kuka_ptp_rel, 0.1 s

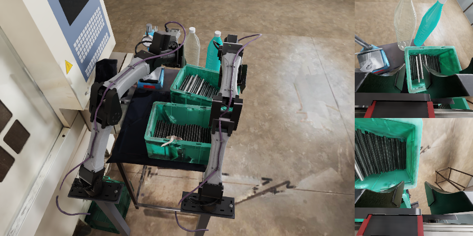R joints -3 125 136 -80 17 1, 450 -303 198, 32 -31 -89, -17 -95 27, 62. L joints -25 125 124 -25 2 -13, 557 -48 244, 80 -41 -44, -35 -91 22, 51. Camera -326 -149 956, 61 8 -79, 13 -99 0

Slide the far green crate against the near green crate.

R: PTP_REL {A1 -0.04, A2 -0.12, A3 -0.93, A4 0.89, A5 0.37, A6 0.03}
R: GRIP(62.5)
L: PTP_REL {A1 0.00, A2 0.22, A3 -0.06, A4 0.03, A5 -0.56, A6 -0.68}
L: GRIP(52.1)
